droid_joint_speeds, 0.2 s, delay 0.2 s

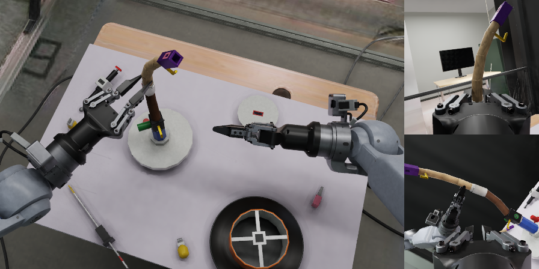R joints 3 66 -69 55 101 -25 -70, 479 104 232, -19 98 -3, 51 8 -86, 16. L joints 82 -21 -12 -109 -42 -31 -11, 500 258 298, 90 -43 7, -41 -90 -15, 20. Camera 156 30 983, 37 12 -92, 32 -95 0

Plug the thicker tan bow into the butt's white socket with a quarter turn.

[0.00, 0.00, 0.00, 0.00, 0.00, 0.00, 0.00, 0.81, -0.53, -0.07, 0.00, 0.62, -0.50, 0.13, 1.60, 1.00]
